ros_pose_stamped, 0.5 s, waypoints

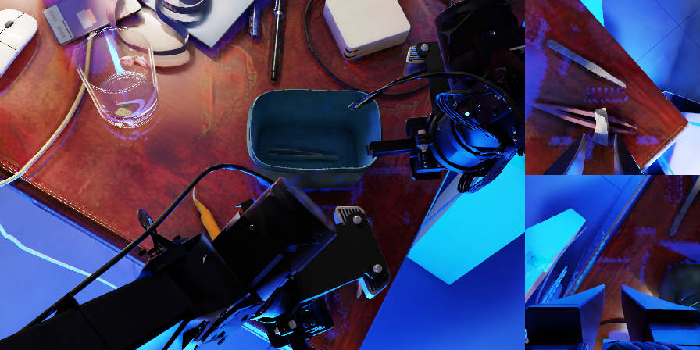R 424 -205 50, 17 1 -99, -9 100 -1, 15. L 295 -74 22, 16 -45 -88, -94 -34 0, 23. Camera 159 -5 689, 36 -3 -93, 1 -100 4
right_pose: {position: {x: 0.4245, y: -0.2055, z: 0.0498}, orientation: {x: -0.044, y: 0.995, z: 0.001, w: 0.085}}
right_gripper: {position: 0.0149}
left_pose: {position: {x: 0.2952, y: -0.0743, z: 0.0223}, orientation: {x: 0.793, y: -0.557, z: 0.201, w: 0.142}}
left_gripper: {position: 0.0225}

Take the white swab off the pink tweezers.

right_pose: {position: {x: 0.4244, y: -0.2055, z: 0.0497}, orientation: {x: -0.043, y: 0.995, z: 0.002, w: 0.086}}
right_gripper: {position: 0.0142}
left_pose: {position: {x: 0.2960, y: -0.0738, z: 0.0181}, orientation: {x: 0.796, y: -0.553, z: 0.202, w: 0.142}}
left_gripper: {position: 0.0105}
